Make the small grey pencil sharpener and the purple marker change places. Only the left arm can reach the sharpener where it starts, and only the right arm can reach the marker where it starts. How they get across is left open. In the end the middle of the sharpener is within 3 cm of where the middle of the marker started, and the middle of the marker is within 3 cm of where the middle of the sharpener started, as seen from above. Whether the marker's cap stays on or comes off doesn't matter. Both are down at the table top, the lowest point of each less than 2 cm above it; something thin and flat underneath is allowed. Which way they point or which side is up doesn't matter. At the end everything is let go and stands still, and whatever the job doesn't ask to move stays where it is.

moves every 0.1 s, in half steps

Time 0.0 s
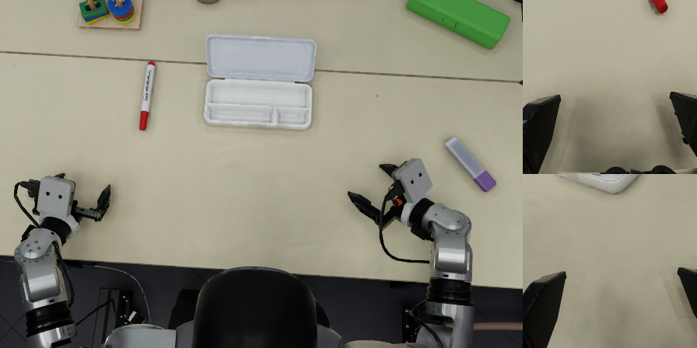C576 R545725305435547560575524561082e565697235 L422728306520553582597503475082e429698227

R524494502500508496500 L490490497498488498500
R551486506497516492500 L481478493498474498500
R575480508495524488500 L477472490498468496500
R581478510495528488500 L477472490498470494500
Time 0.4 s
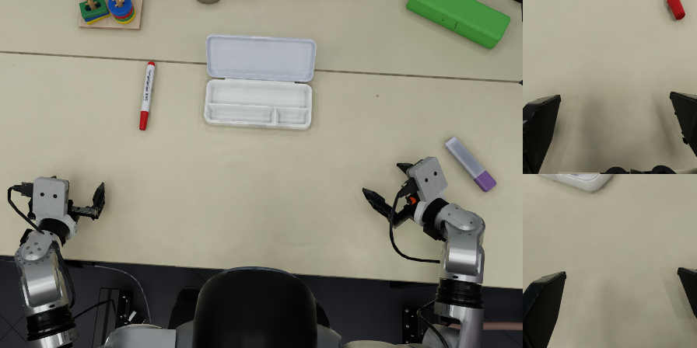C576 R554723306444552565582521554082e567695235 L418725306508554584599502489082e429699226

R571482509497524490500 L479478492498476496500
R573484508497524490500 L477480490496476496500
R579486510497526488500 L477480490498474496500
R573486508497524488500 L479482492498476496500
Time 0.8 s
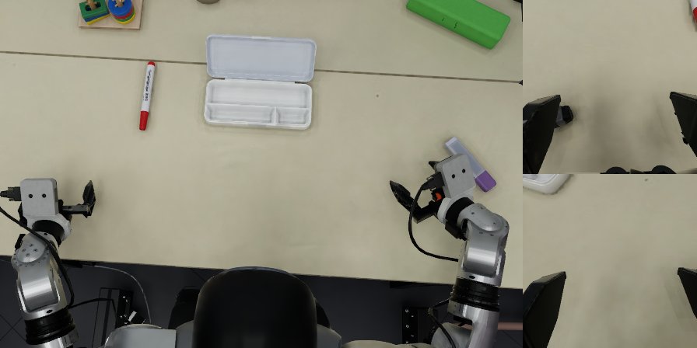C576 R566720307457556571590516542082e569692235 L414722304496556583600501504082e430699226

R577490508497526488500 L479484490498476496500
R583492508495526486500 L475484490498474496500
R577494508495524488500 L477488490498478496500
R573496504495524488500 L479490490498478496500
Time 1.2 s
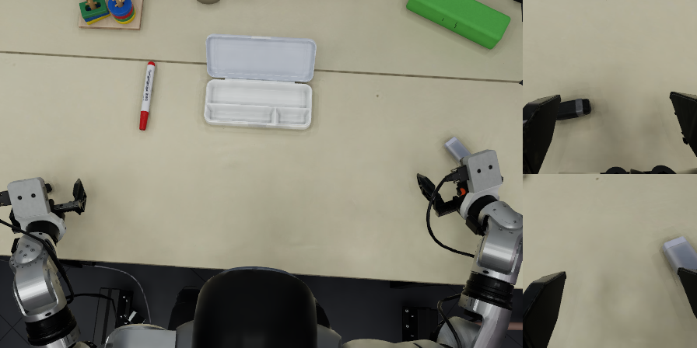C576 R578719308471560574595510529082e571689237 L410719303485557581598500518082e431701227

R567498505495522490500 L481494489496480496500
R564496503497520490500 L483494491498482498500
R554498504497518490500 L485496491498486498500
R536500499497510492500 L491498493498490498500
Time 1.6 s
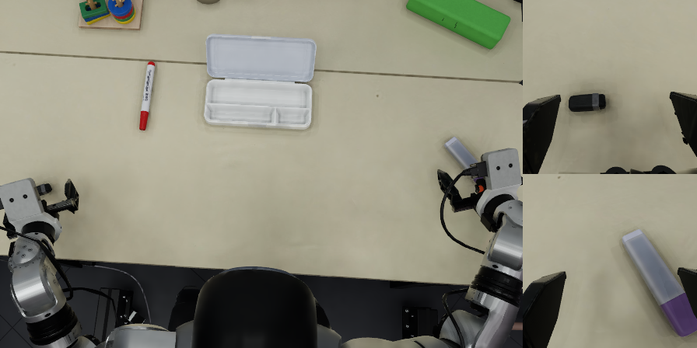C576 R587719309481562576598507519082e571688239 L406718301478558578596499528082e432702229

R530498502498508494500 L492496495498490498500
R528498500498508494500 L492496497500490498500
R528498502498508494500 L492498497500490498500
R524498500498508494500 L494498496498492498500
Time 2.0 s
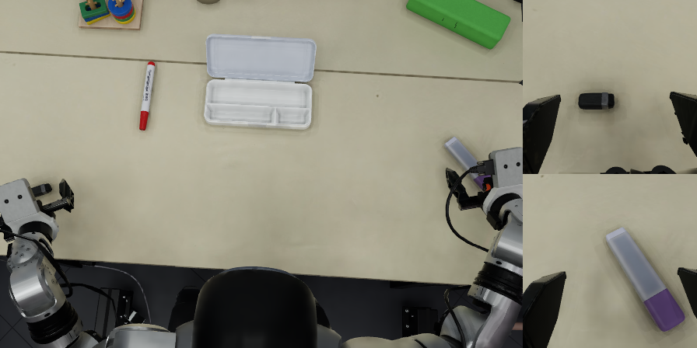C576 R591719309486564576599505515082e571687240 L404718300473559576594499534082e432703231

R524498500500508494500 L494498496498492498500
R524498500500506494500 L494498496498492498500
R524496500500506496500 L494498496500492498500
R518496501 Le496496496
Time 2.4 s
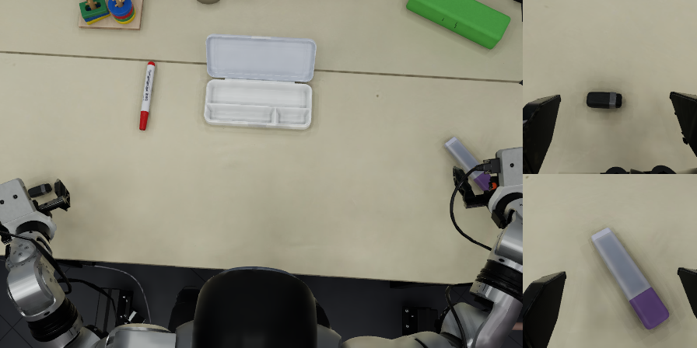C576 R594719310490564576599503511082e572686241 L403717300469560574592499540082e433703232

R512498499 Le496496494
R506498500 L504500502
R506496500 L504502502
R504496500 L504502502
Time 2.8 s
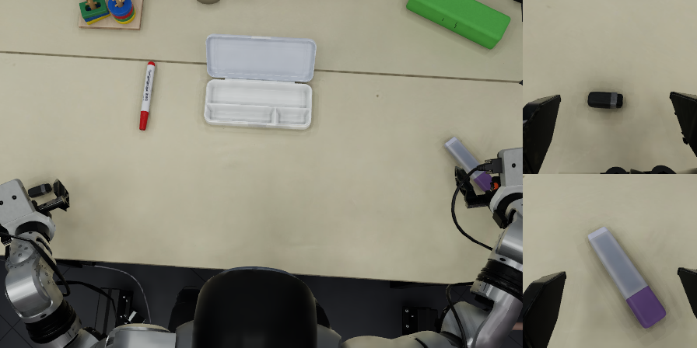C576 R594719310491564576599502510082e572686241 L403717300469559574592498540082e432702232

R504496500 L504502500
R504496500
R504496500 L504502502
R504496500
R504498500
L504502500
L504502502
L504502502
hold
R500518504 L496522506496504498493
R501536508 L491540511492506497493
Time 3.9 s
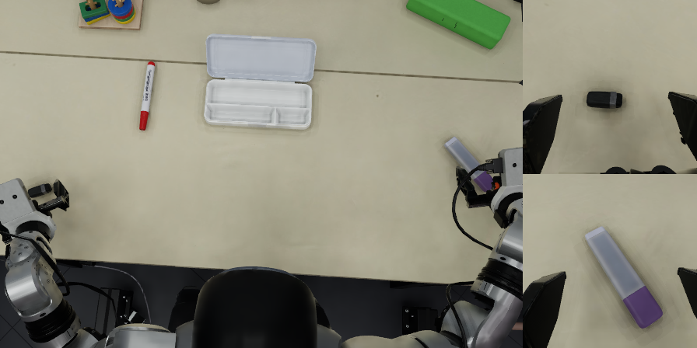C576 R595720310491564576599502510082e571686242 L402719300470561574592498539078e432702232

R501556512498500500500 L483562517488508497495
R501566514 L479572520486508495500
R501560510 L483566515490506497500
R500552504 L489550513494502498500
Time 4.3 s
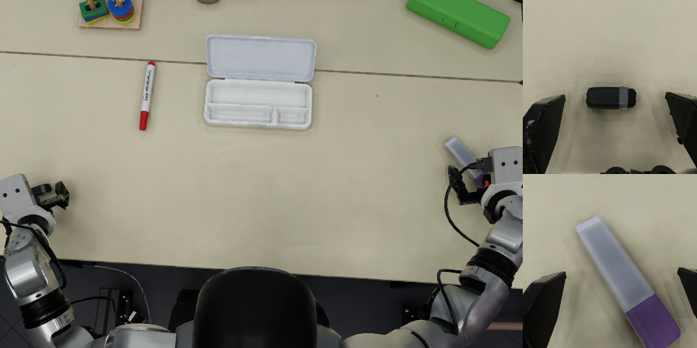C576 R595728313491564576599502510082e568687248 L400730303475566570593498536075e430700233

R500538500 L495534510
R498532502 L497528508
R496522500496498498460 L498516504500502502460
R496514498496498498460 L500508502500502502460
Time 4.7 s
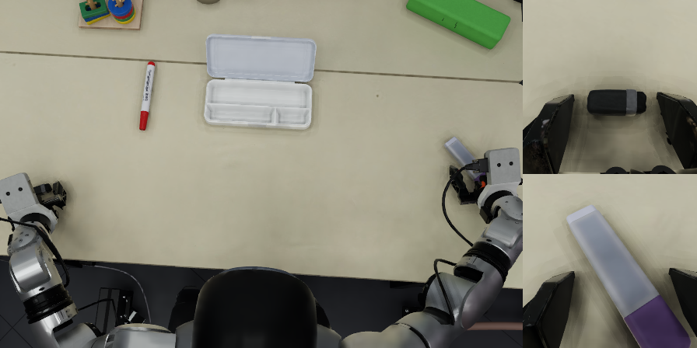C576 R596732314492564576599501510060e567687252 L399733304474566571593499536052e430701234

R496510496496498500460 L504508500498502498460
R494510496498500500460 L502508498498500498460
R496512496498500500463 L502508498498500498462
R494510498498498502475 L502508496498500498462
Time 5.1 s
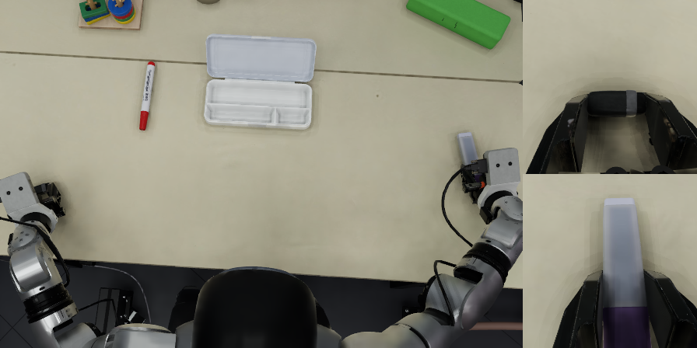C576 R596732314492564576599500511027e567687251 L399733305474565571594498535039e430701234

R494512496496500504475 L502508496498500498462
R494512496496500502475 L502510496
R494512496 L502510496
R494512496 L504510496
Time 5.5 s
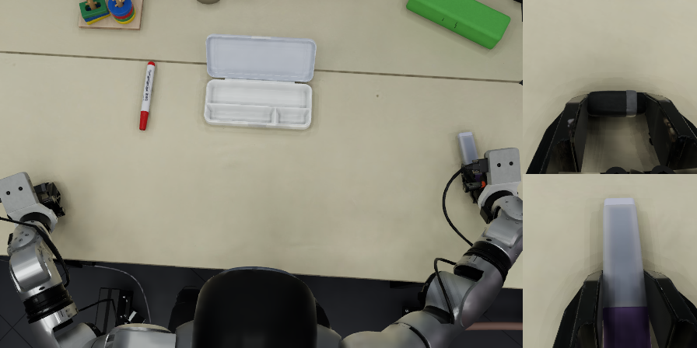C576 R596732314492564577599501510027e567687252 L399733305474565572594498535039e430701234

R492496497 L504494496
R492480497 L504478496
R480454496 L516452499
R470430504 L523428506
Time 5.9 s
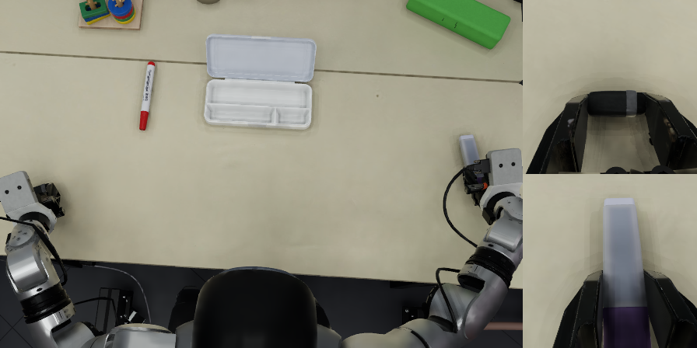C576 R595729312492567574600501510027e568687247 L400729304475567570594498535039e430700235

R452424508 L539424509
R442432508 L545434509
R456458505 L532462504
R478476504 L516486499
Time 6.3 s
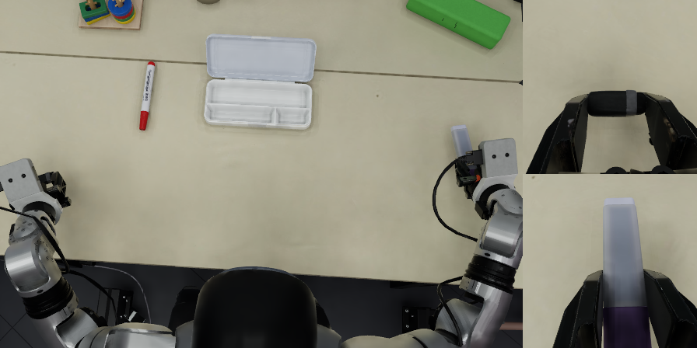C576 R588719313492566575599501510027e570688243 L406719306475566571594498535039e430701239

R494492502 L504498496
R498494502
R498496500
R496496502
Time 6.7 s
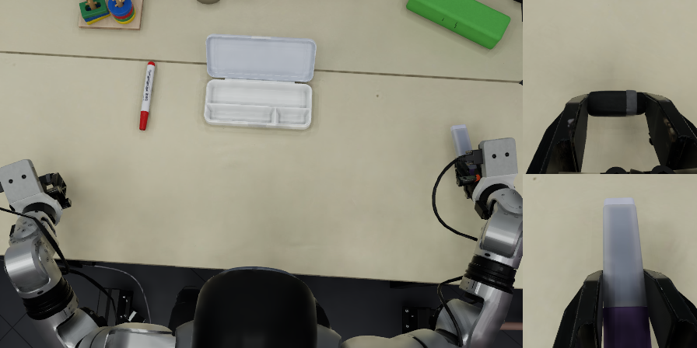C576 R588719313492566575599501510027e570688242 L406719305475567570594498535039e430701239

R496496502
R498496502
R496496502
R498496502
R496496502
R496496502
R496496502
R472496500502502502490 L529500506500502502490
R446496498502506502490 L559500511500506500490
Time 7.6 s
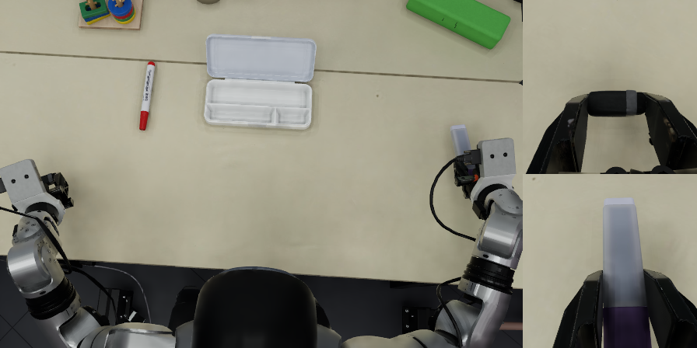C576 R586719312493566575600501509027e570689242 L409719306475566571594498535039e432702240

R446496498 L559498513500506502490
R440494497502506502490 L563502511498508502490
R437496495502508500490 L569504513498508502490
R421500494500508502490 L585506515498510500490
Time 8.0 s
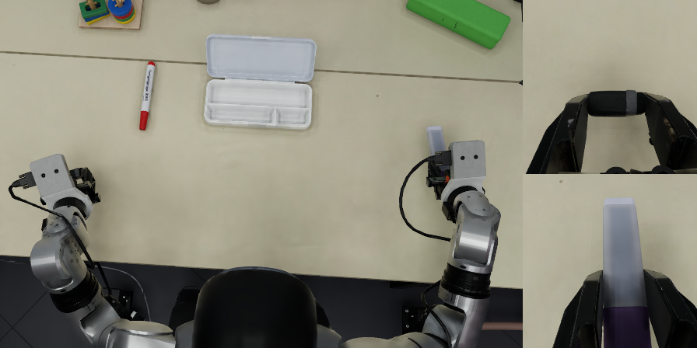C576 R575719312495565575600501505027e566695241 L420719308477566571595498532039e438706244

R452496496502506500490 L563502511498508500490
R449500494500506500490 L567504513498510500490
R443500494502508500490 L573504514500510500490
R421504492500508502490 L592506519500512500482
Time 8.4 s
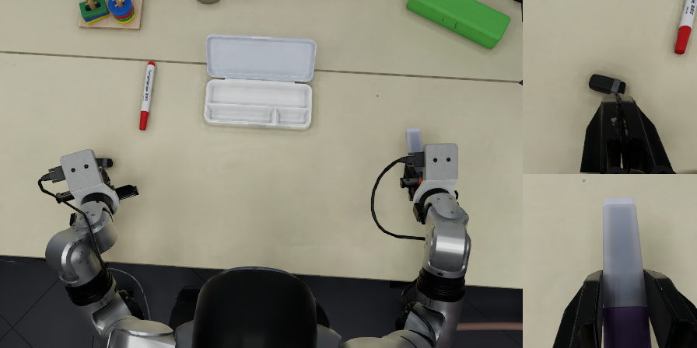C576 R565720311499565576600502500027e560700242 L431720310479566572596498529000e442708246

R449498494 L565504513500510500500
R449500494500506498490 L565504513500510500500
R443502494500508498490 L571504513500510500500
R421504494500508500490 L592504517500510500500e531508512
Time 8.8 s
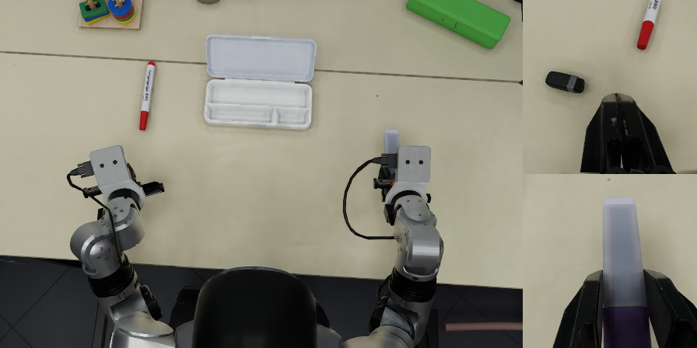C576 R555720311502565576600503495027e551705244 L442720312481566573596498526000e449710248

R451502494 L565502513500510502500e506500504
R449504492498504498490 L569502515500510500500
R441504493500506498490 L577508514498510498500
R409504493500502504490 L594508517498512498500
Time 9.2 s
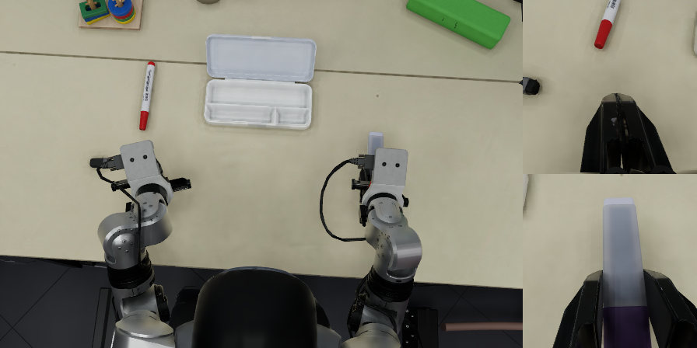C576 R547721310508565575599500489027e543708246 L454720315485566574598498522000e452710250

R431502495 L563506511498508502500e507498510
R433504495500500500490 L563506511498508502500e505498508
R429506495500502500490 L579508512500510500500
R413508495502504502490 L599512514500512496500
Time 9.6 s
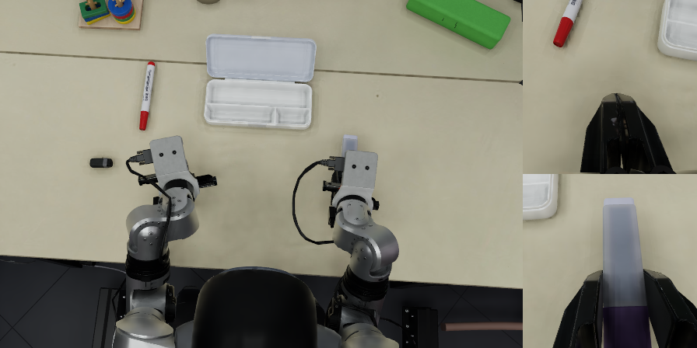C576 R536722309510566574599502486027e535710245 L465721317487566574598498518000e455710252

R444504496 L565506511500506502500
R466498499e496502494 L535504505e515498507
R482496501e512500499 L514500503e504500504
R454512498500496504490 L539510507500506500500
